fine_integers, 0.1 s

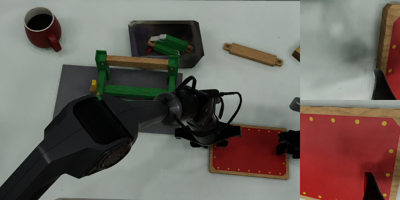R 262 -295 26, 2 34 -94, -8 -94 -34, 37. L 276 -121 32, -2 -34 -94, -7 -94 34, 33. Camera -23 23 955, 40 1 -92, 2 -100 0
26155,-29490,2564,-27929,1144,-73,3746,27638,-12097,3222,27913,-979,-179,3304

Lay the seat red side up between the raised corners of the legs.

26256,-29194,1896,-27940,1020,-132,3782,27620,-12215,2089,27970,-955,-213,3364
